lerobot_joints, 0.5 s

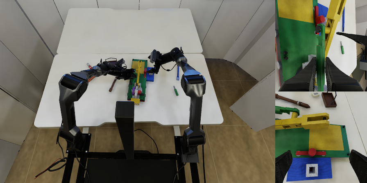R joints 7 133 -107 49 57 -106, 501 -90 123, 20 67 -71, 98 -7 21, 99. L joints -24 115 -74 -67 37 26, 399 11 119, 24 -71 -66, -7 -69 72, 14. Camera -198 -17 968, 50 0 -87, 3 -100 2
{"right_j1.pos": 7.0, "right_j2.pos": 133.2, "right_j3.pos": -106.5, "right_j4.pos": 48.9, "right_j5.pos": 56.7, "right_j6.pos": -105.8, "right_grip.pos": 99, "left_j1.pos": -23.8, "left_j2.pos": 115.1, "left_j3.pos": -74.3, "left_j4.pos": -66.6, "left_j5.pos": 36.6, "left_j6.pos": 26.3, "left_grip.pos": 14}

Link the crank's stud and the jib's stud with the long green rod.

{"right_j1.pos": 7.0, "right_j2.pos": 133.2, "right_j3.pos": -106.5, "right_j4.pos": 48.9, "right_j5.pos": 56.7, "right_j6.pos": -105.8, "right_grip.pos": 100, "left_j1.pos": -23.5, "left_j2.pos": 114.7, "left_j3.pos": -74.2, "left_j4.pos": -66.1, "left_j5.pos": 36.9, "left_j6.pos": 25.8, "left_grip.pos": 24}
